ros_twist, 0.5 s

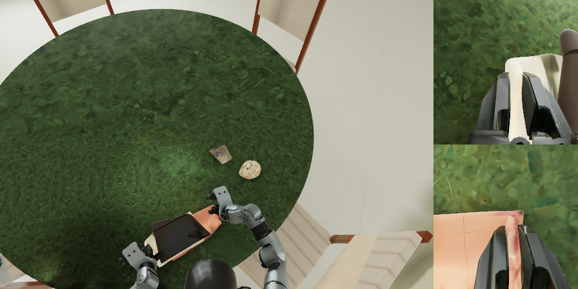R 353 2 31, 38 43 -82, 39 -88 -28, 9. L 208 242 53, 71 23 -67, 55 -78 30, 10. Camera 36 4 1096, 49 -1 -87, 0 -100 1

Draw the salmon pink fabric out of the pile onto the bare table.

right_twist: {linear: {x: 0.017, y: -0.053, z: 0.000}, angular: {x: -0.03, y: -0.02, z: -0.03}}
right_gripper: {position: 0.000}
left_twist: {linear: {x: -0.001, y: -0.001, z: -0.005}, angular: {x: 0.00, y: 0.00, z: 0.00}}
left_gripper: {position: 0.000}
